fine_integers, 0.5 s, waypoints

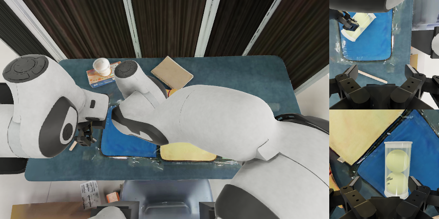R 458 120 141, 2 -3 -100, -69 72 -3, 85. L 330 252 315, 2 2 -100, -100 2 -1, 85. Camera 144 13 877, 41 1 -91, 1 -100 -1
45829,12048,14101,-11699,29084,-531,8472,33008,25237,31487,-21783,22254,97,8498

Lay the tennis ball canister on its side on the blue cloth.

44522,11900,14005,-11911,29097,-7,8465,33004,25236,31483,-21784,22254,98,8500
